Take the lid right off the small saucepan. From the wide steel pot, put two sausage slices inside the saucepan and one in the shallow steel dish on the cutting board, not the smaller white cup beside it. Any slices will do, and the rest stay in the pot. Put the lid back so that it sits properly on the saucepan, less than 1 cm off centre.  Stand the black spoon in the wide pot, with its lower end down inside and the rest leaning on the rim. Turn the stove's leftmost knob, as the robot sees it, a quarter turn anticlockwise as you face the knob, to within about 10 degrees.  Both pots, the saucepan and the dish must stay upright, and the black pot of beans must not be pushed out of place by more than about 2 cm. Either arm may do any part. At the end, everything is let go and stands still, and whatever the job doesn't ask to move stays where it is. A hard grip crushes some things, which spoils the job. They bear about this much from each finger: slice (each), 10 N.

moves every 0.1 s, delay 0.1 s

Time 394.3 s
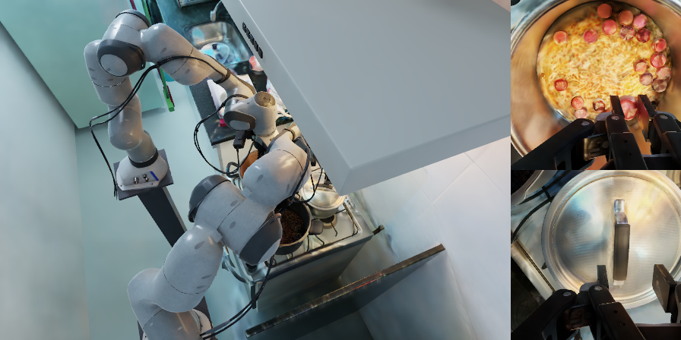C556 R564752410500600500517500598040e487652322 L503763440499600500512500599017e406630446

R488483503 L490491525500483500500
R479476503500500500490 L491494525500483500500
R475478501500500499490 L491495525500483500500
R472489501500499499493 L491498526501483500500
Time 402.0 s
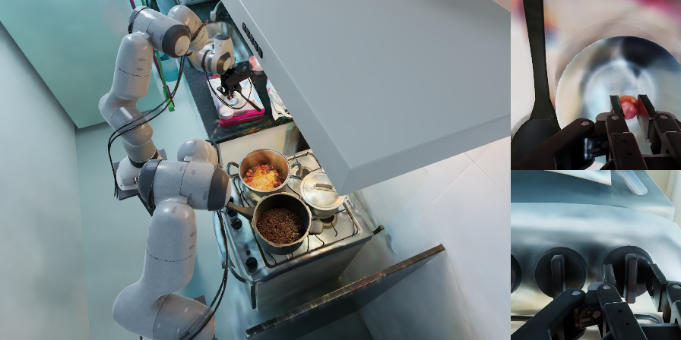C556 R459808431527596510464500593030e456660348 L461794563502600497422500437017e419650489

R499500501500499499470 L502513501
R500500500500500500473 L502507501500500499508
R501500500500500500484 L502502501500500499508
R501500500497492499492 L501500501500500499505
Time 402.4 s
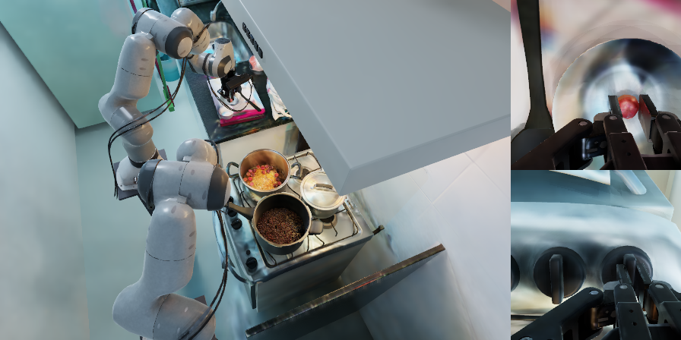C556 R458808431528595510464500593009e456660348 L462797563503600497422500437026e420652490

R501500500494483498492
R501500500490473496491 L501492500
R501500500486464495491 L501483501
R501500500484459494491 L505473499499500500510
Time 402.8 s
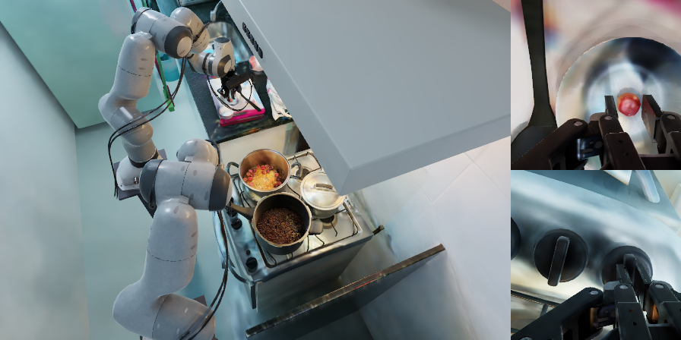C556 R459808430530595508431516570009e458661348 L462794564504600497422501437026e419650489

R501500501484457494491 L509471498499499500510
R500500501484457494491 L517481498498499500507
R500500501483456494491 L521492498498500499500
R500500501485462494491 L523500499498500499500
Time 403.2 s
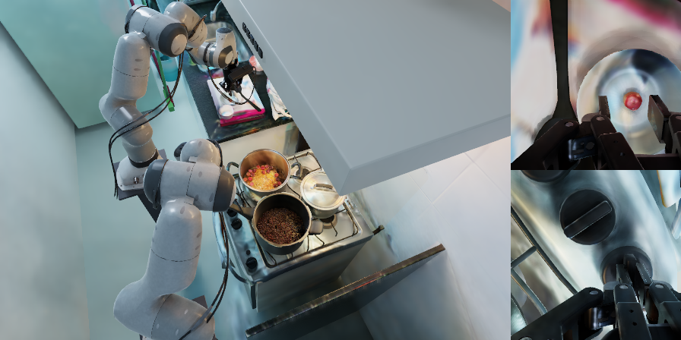C556 R459807430535594506406534506009e459662348 L468786563505600495423500437036e418648486

R499500502488467495491 L525501499498499498500
R499500502492477497491 L525500499497499498500
R498501502495485499491 L525501499497499498500
R498501502497492500491 L525502499
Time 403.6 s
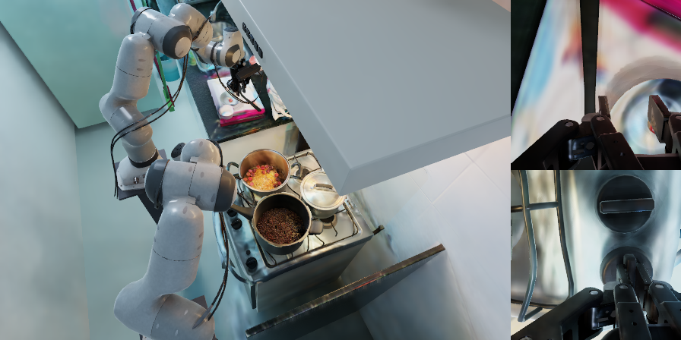C556 R459807430538592506413537468009e460662349 L479786562508599491423500436036e421651488

R498501501 L525503499498499499500
R498501501500500500519 L518509499
R498500501500500500519 L510515500
R498500501500500500518 L503512501
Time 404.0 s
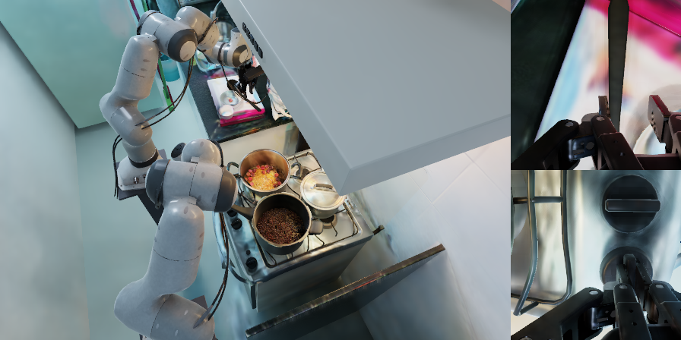C556 R459807430537593506414537466019e460662349 L486789561508599489424499435036e424654489

R498500501500500500509 L503503501
R496492499 L501498501
R494485498
R495485497
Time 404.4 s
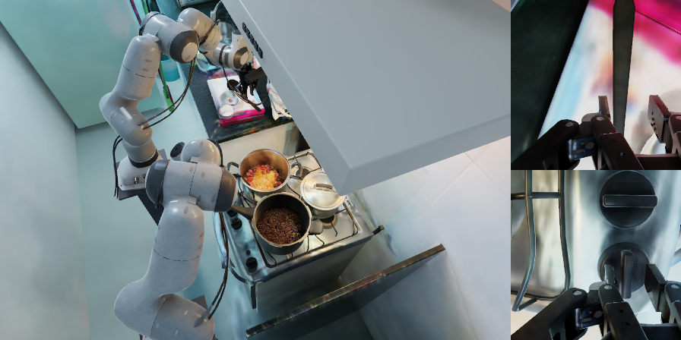C556 R458805431538592506414537466028e460662348 L486790562508599490424500435036e425656490

R497489496
R497493497
R496490497
R497490497
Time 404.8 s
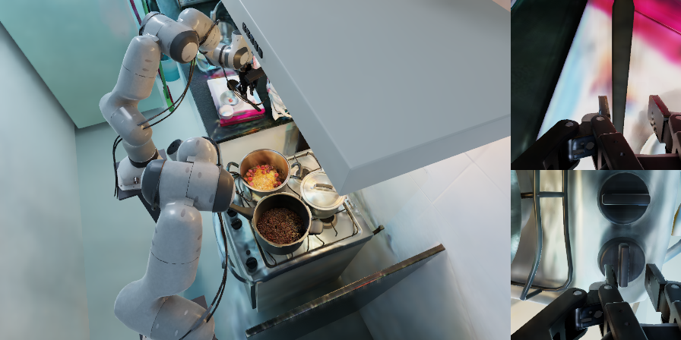C556 R456801430538592506414537466028e459659346 L486790561508599490424500435036e425656490

R498492497
R498493497
R497492497
R497493497
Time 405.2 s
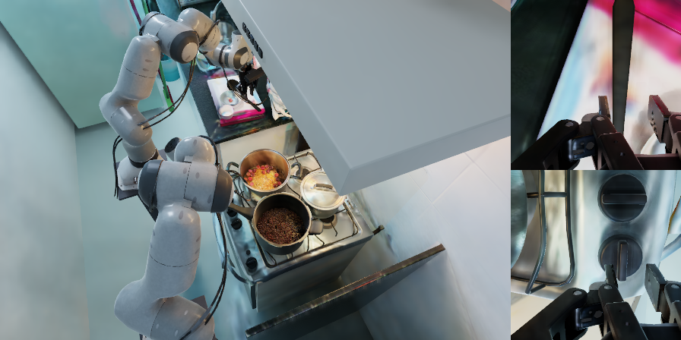C556 R455798430538592506414537466028e458657345 L486790562509599490424500435036e425656490

R499497498
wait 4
L500503500
L501506500499501499500
L501507500
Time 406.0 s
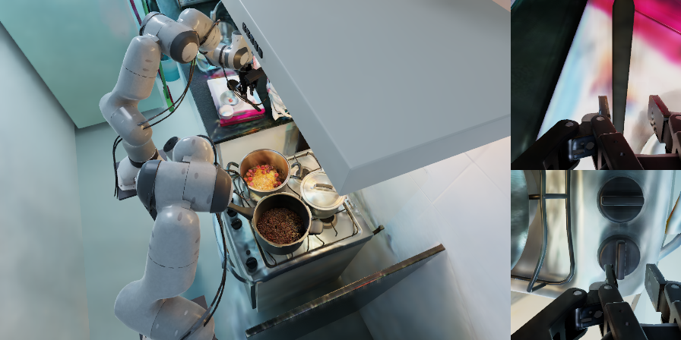C556 R455797429538592506414537466028e458656344 L487791561509599489423500436036e425656490

L501506501
L501505500
L502506500
L501507500
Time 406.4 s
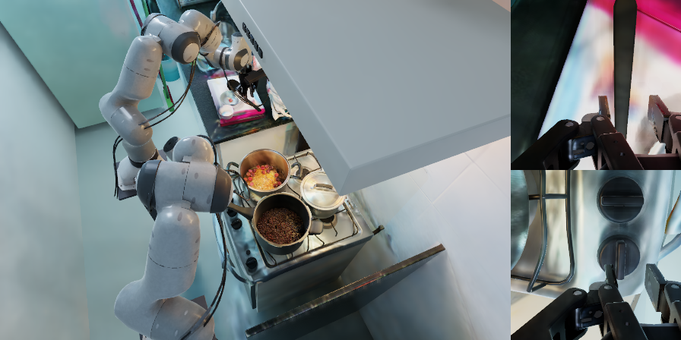C556 R455797429537593506414537466028e458656344 L487794562509599488423500436036e426658492

L500507500
L500506500
L500506501
L501506501
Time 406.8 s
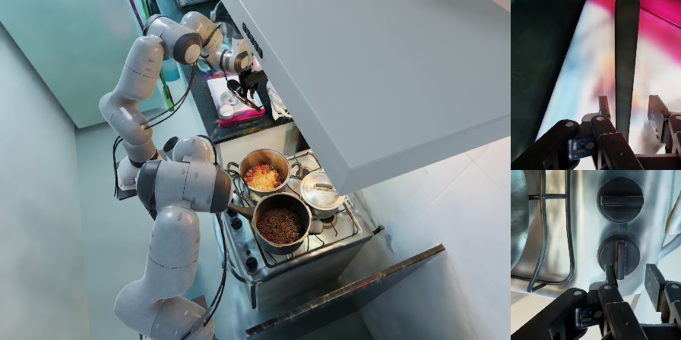C556 R455797429537593506414537466028e458656344 L487796562509599489423500436036e427659492

L501505500
L501504500
L500503500
L500503500
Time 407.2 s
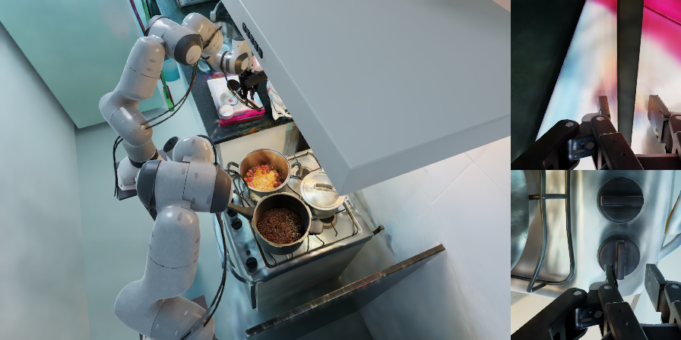C556 R455797429537593506414537466028e458656344 L487798562509599489423500436036e427661493

L500503500
L501503500
L500503500
L500503500
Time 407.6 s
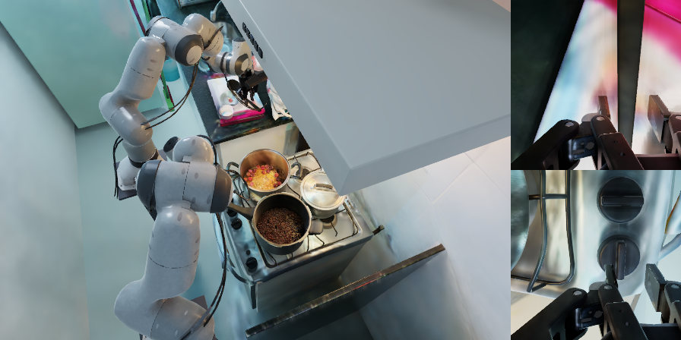C556 R455797429537593506414537466028e458656344 L487799562509599489423500436036e427661493

L500500500
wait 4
L500499500
L500499500500500500464
L500498500500500500464
L499499499500500500468
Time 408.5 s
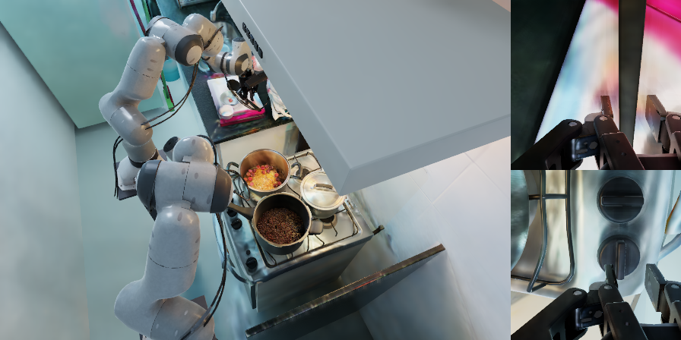C556 R455797429537593506414537466028e458656344 L487799562510599489423500436022e427661493

L499499499500500500478
L501496501500500500485
L504492503500500500485
L503481502500500500485
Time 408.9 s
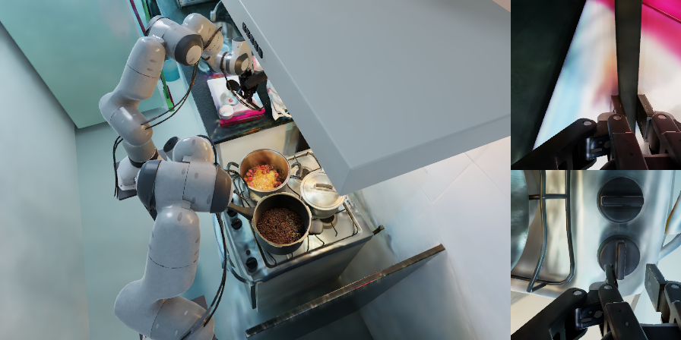C556 R455797429537593506414537466028e458656344 L488798562510599489423501436015e426660493

L500472501
L498462489
L499457479
L500458474
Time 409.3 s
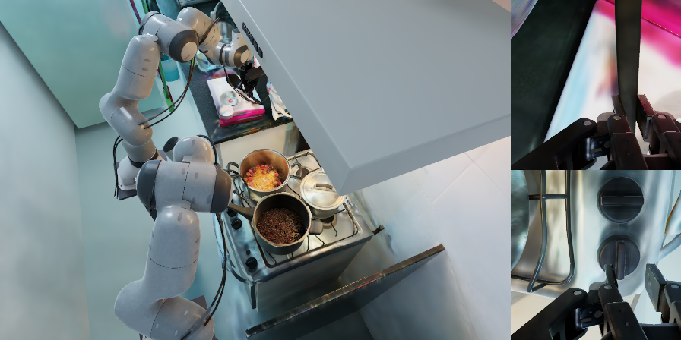C556 R455797429537593506414537466028e458656344 L489784559510599489423501436015e423653488

L498461478
L496481489
L497496497
L499504501
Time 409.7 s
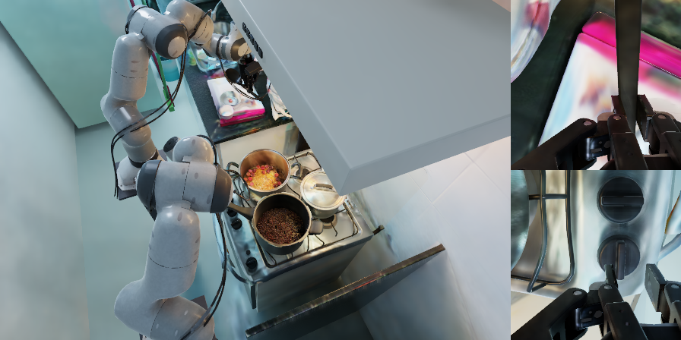C556 R455797429537593506414537466028e458656344 L488774553510599489423500436015e419645481

hold
L501498501
hold
hold
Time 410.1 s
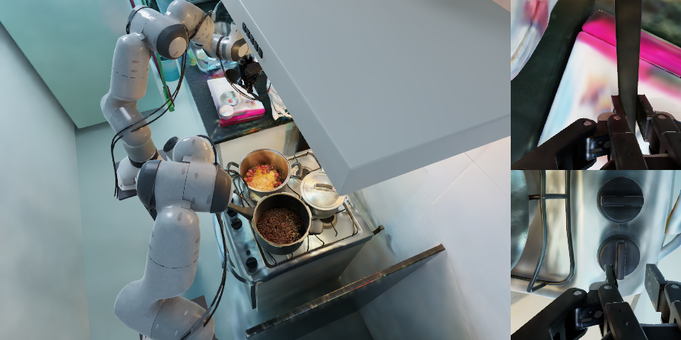C556 R455797429537593506414537466028e458655343 L488774553510599489423500436015e419645481

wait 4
R496490499 L500494491500503501490
R492480497 L500489483500505501490
R489469495 L499486478500506500490
R489467493 L497488480500505500490
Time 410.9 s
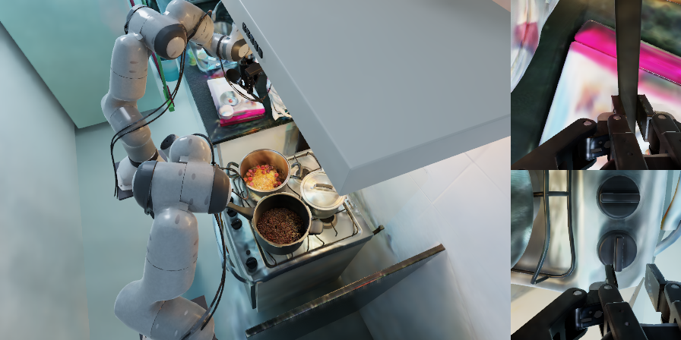C556 R452790428537593506414537466028e457651340 L489770548508599488420500441015e418643479

R491473495 L497493484500504500490
R491473495 L499493484500505500490
R489471495 L499493484500506500490
R488466494 L498492483500506501490
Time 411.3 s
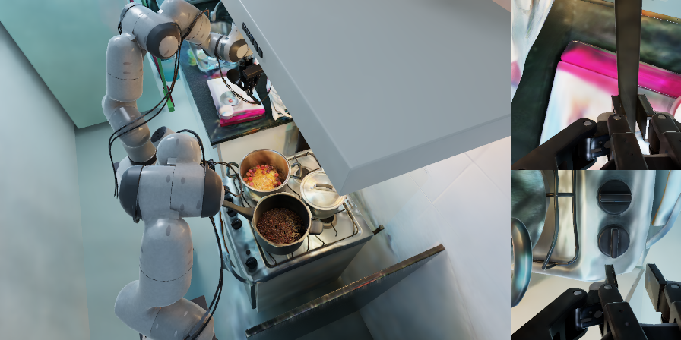C556 R448778427537593506413537466028e453644333 L488767541507599488415500447015e415640475

R490466491 L498493482500505500490
R493468489500501501500 L498494481500505500490
R495469488 L498495481500506500490
R500470483501503501532 L499495481500507500490
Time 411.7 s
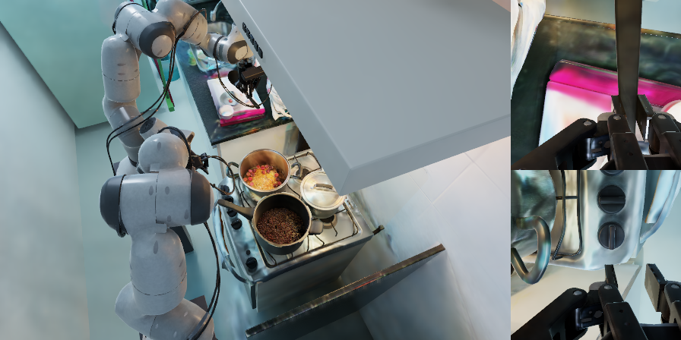C556 R444763423537593507413537467028e449637323 L488765534506599487411499454015e412637471

R504472479501504502532 L499496479500507500490
R507477481501503502529 L498497482500506500490
R509483482501503503519 L499497479500507500490
R510488480501504503509 L499497476500509500490
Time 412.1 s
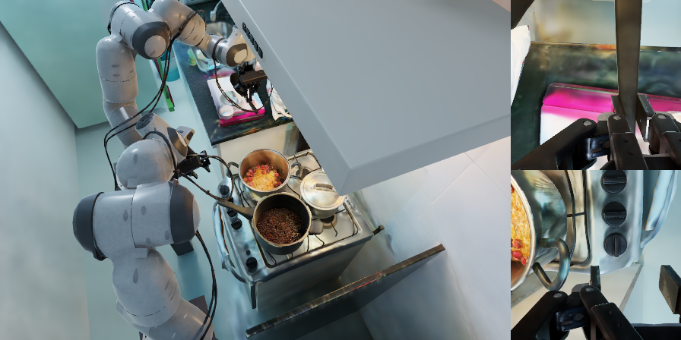C556 R446753415535594506410535473060e444631310 L488764525504599486407499463015e409635468

R514489478502504503500 L498498471500510500490
R515489479502504502500 L498497472500510499490
R515492479502504503500 L498498473500510499490
R516493480502504503500 L498498473500509500490
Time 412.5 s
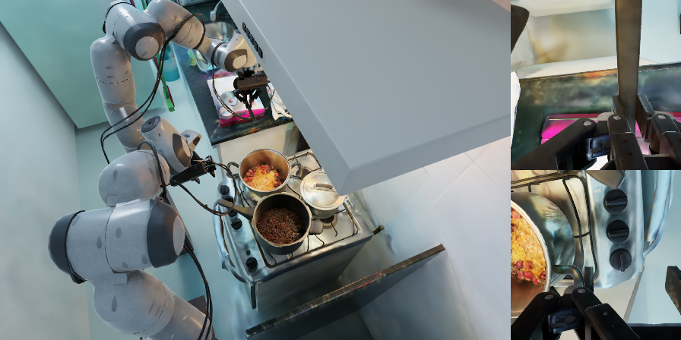C556 R453749406532595506408532480060e439628299 L488763514502599485402499478015e406632464

R516493479502504503500 L498498472500509500490
R515492479502504502500 L498498473500510500490
R516492480502504503500 L498498473500510500490
R516492480502503503500 L499498473500510500490
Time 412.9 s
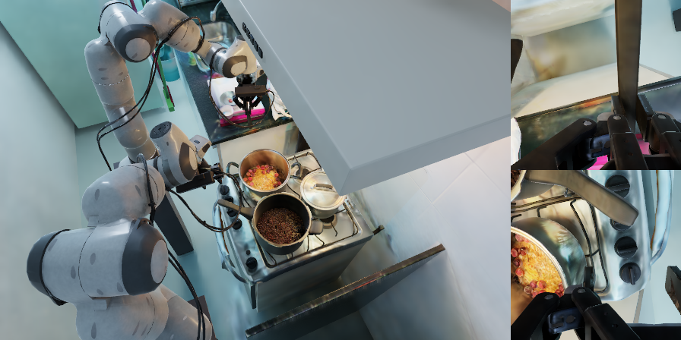C556 R460746398529596506405529487060e435627289 L487762502500599484400499492015e404631460

R516493480501503503500 L498498472499510500490
R515492480501504503500 L497498473499509500490
R515492480502504503500 L498498473499509500490
R515492479502504503500 L499497472499509500490
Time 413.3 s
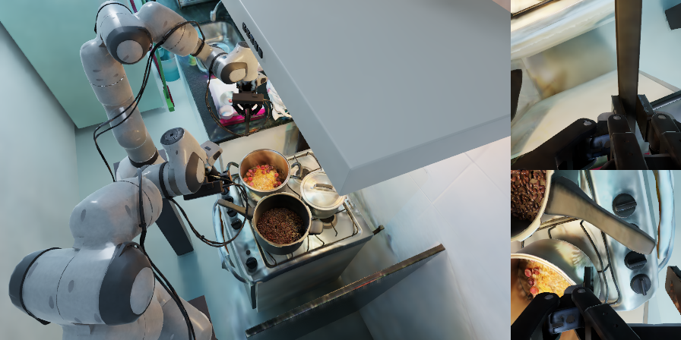C556 R467743389525597507404525493060e431627280 L487762491497599483400498507015e401629456

R515493479502504502500 L499497472499509500490
R514493480502504503500 L498497473499509500490
R515492480501504503500 L498498472498509500490
R515492479501504503500 L498498472498508500490
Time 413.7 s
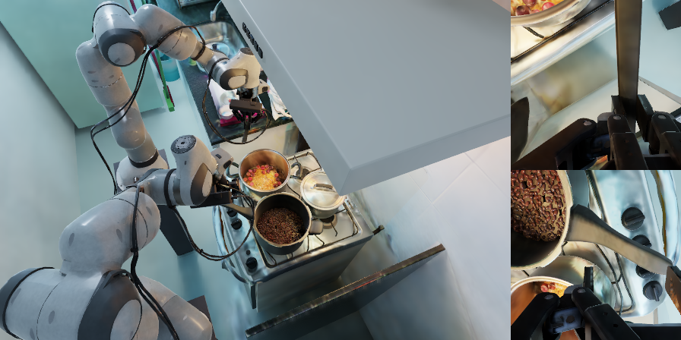C556 R475740380522597508402522500060e428628271 L487761479494598482402498520015e399629453

R515492480502504502500 L499497472498508500490
R516492479502504503500 L498497472499509500490
R516492479502504503500 L499497472498508501490
R516492480501503503500 L498498473498508501490
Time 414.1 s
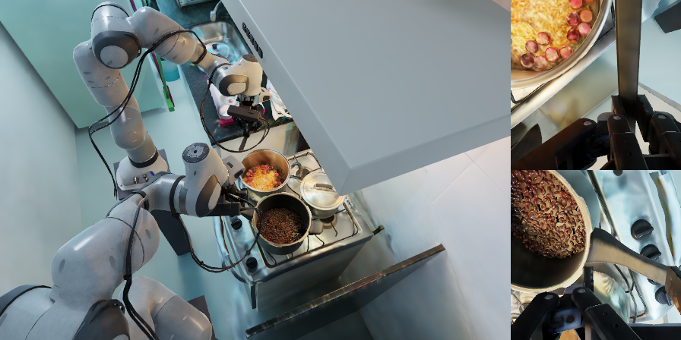C556 R482736372519598509402518507060e425630263 L486760467491598481405498532015e398628451

R515492480501503502500 L499497473498508501490
R516492479502504503500 L499497473498508501490
R516492479502504503500 L498496472498508501490
R516493479501504503500 L499497473497507501490
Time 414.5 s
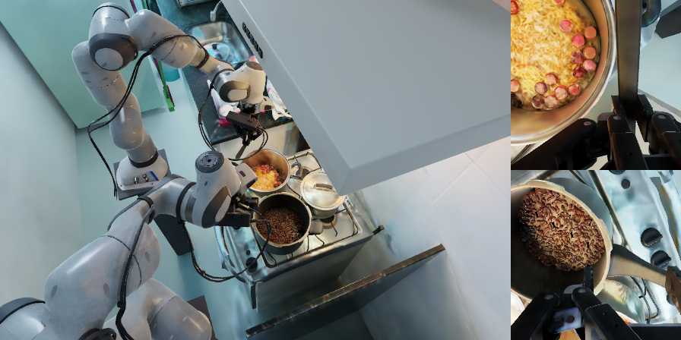C556 R489733363516598511402514513060e422633257 L486759456487597479410497544015e398628449

R516492480501504502500 L499496472497507501490
R516491480502504502500 L499497473497508501490
R516492478502504503500 L499497473498508501490
R516493478501504503500 L499497472498507501490
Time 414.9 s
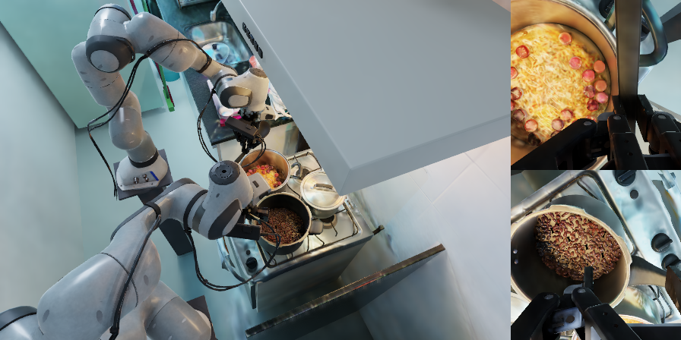C556 R495730354513598512403510520060e419636252 L486758444483596478416498554015e398628447

R516493481501503502500 L500497472498507502490
R514493484501503502500 L500497473497508502490
R507495491 L500498473497508501490
R503498497 L499498473497507501490
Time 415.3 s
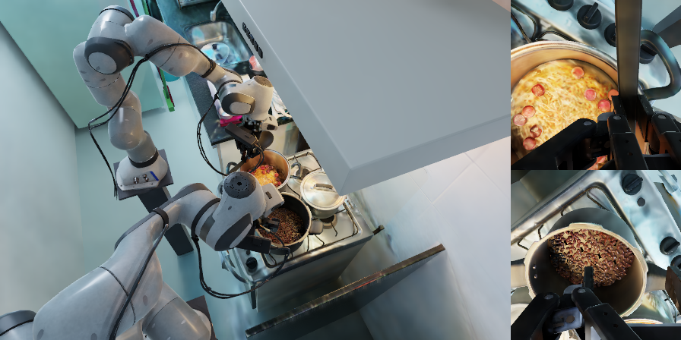C556 R501728348510599513403507524060e417637250 L486757432478595476423498563015e399628446

L499498472498507502490
L500498473497508502490
L503502475494508505490
L504507477491507508490
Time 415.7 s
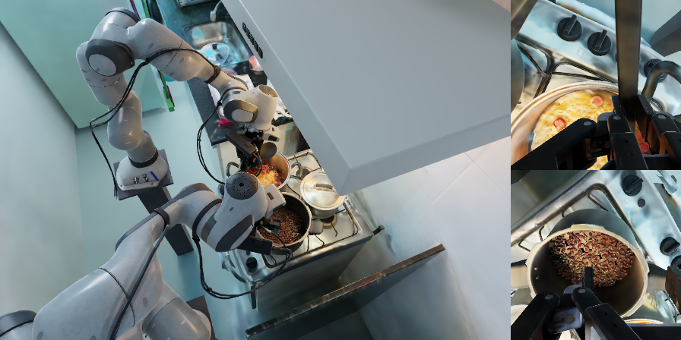C556 R501728348510599513403507524060e417637250 L485756421472593474431499572015e405630446

L508513488488505512490
L510516496488503513490
L511516506487501514490
L511515506488500513490
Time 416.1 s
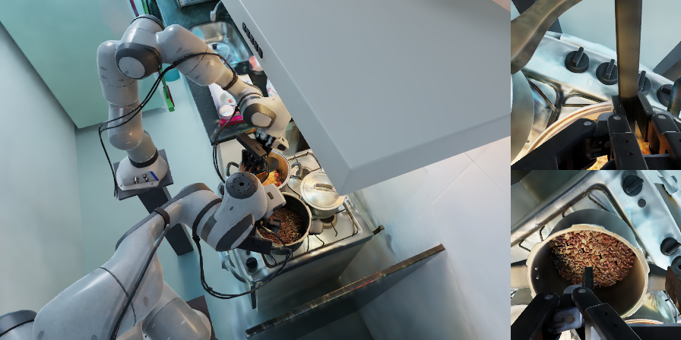C556 R501728348510599513403507524060e417637250 L488763418454580461434499575015e420637449

L507508504492500508490
L505507503495501506490
L503505501495501506490
L505510503494500507490
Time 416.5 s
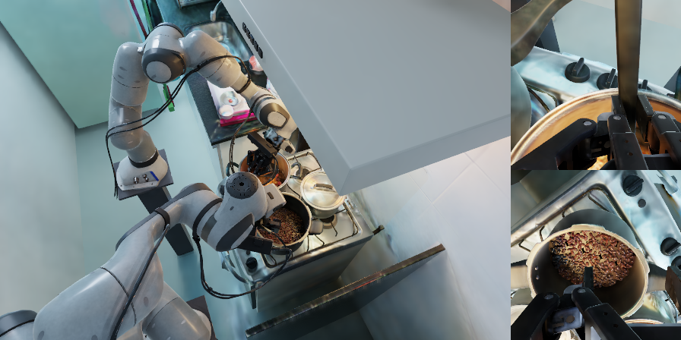C556 R501728348510599513403507524060e417637250 L490767420445570454435499576015e432645454

L506510504494499505490
L503502501497500502490
L501501499
L500504499
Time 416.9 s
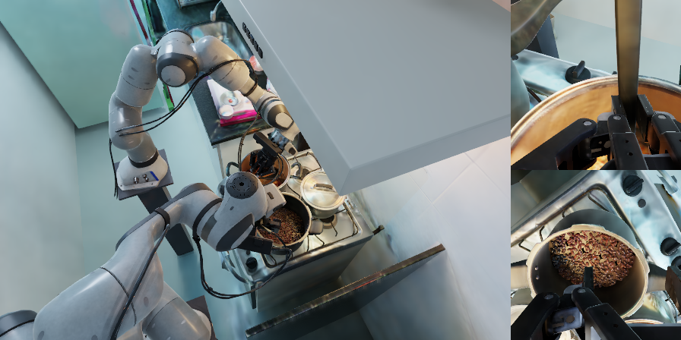C556 R501728348510599513403507524060e417637250 L491770421442565450434500575015e437651457

L500507501
L500508501
L500505500
L501502500
